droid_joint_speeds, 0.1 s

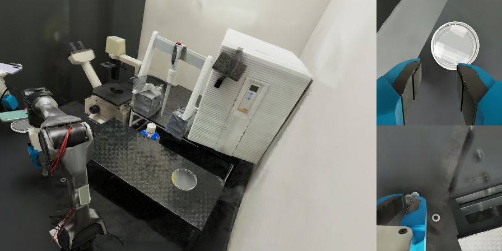R joints 68 96 -80 -1 63 136, 155 61 66, 7 14 -99, 91 -42 0, 16. L joints 22 67 -64 3 69 132, 250 382 97, 27 13 -95, 39 -92 -1, 44. Camera -242 -525 782, 82 19 -54, 38 -88 27

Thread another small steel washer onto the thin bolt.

[-0.02, 0.17, -0.14, 0.03, 0.11, -0.01, 0.99, 0.00, 0.00, 0.00, 0.00, 0.00, 0.00, 0.72]
